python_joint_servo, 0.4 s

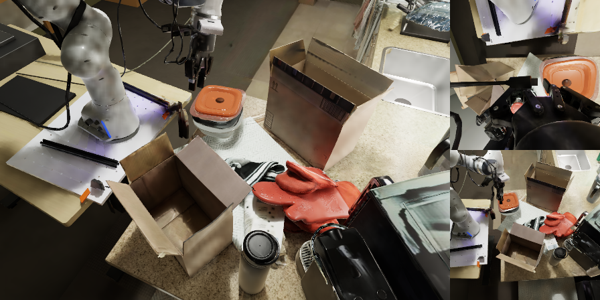R joints 29 -26 9 -159 -18 117 52, 270 113 254, -2 -43 -90, 8 90 -43, 49. Camera 652 -551 845, -25 59 -77, 92 39 0
arm.servo_j([0.505, -0.462, 0.156, -2.777, -0.311, 2.037, 0.913])
arm.gripper.move(0.049)

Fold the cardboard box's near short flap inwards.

arm.servo_j([0.433, -0.685, 0.025, -2.928, -0.310, 2.074, 0.798])
